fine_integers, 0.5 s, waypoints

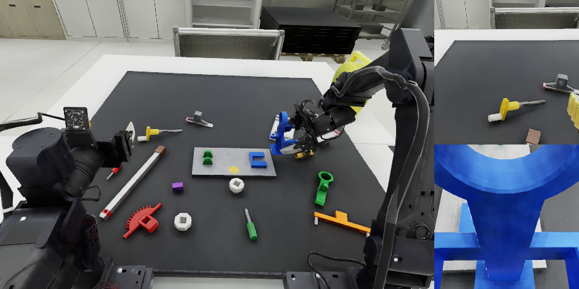R 378 -161 86, -1 82 -57, 100 2 1, 80. L 245 273 213, 100 -1 -4, -1 -100 1, 88. Camera -155 38 522, 76 -1 -65, 2 -100 4
37834,-16059,8581,-16159,-16585,-8640,7976,24463,27277,21349,22616,-14,21655,8820

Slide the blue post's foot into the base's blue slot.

36689,-15541,6367,-15705,-16456,-8896,3900,24462,27278,21364,22611,-13,21659,8820
